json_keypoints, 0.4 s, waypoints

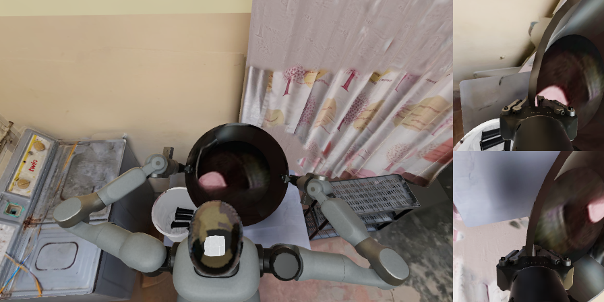R 472 -308 394, 60 38 -71, -14 92 37, 13. L 490 145 391, 39 -45 -80, -25 -89 38, 12. Camera -176 -17 1560, 56 0 -83, 2 -100 2
{"right": {"points": [400.6, -353.0, 478.8, 474.3, -322.5, 387.8, 469.8, -292.5, 400.0]}, "left": {"points": [443.5, 198.9, 487.9, 486.3, 130.6, 397.5, 494.2, 159.2, 385.4]}}

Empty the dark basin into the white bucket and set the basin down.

{"right": {"points": [392.2, -367.9, 465.7, 461.0, -332.6, 373.4, 459.1, -314.3, 381.2]}, "left": {"points": [448.5, 183.1, 471.7, 486.9, 119.3, 377.1, 491.9, 137.1, 369.3]}}
